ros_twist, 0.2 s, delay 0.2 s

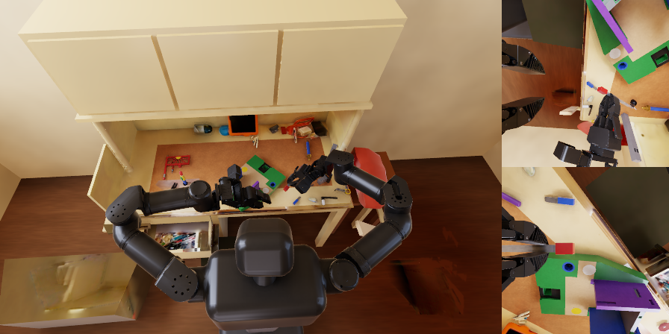R 502 -184 95, 20 43 -88, 57 68 46, 12. L 338 -36 215, 11 -64 -76, 6 -76 65, 36. Camera -165 36 1249, 55 -2 -83, -5 -100 -1

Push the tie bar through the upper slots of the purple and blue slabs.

right_twist: {linear: {x: -0.074, y: 0.054, z: 0.002}, angular: {x: 0.40, y: -0.39, z: 0.69}}
right_gripper: {position: 0.000}
left_twist: {linear: {x: 0.019, y: -0.070, z: -0.098}, angular: {x: -0.02, y: 0.05, z: 0.04}}
left_gripper: {position: 0.036}
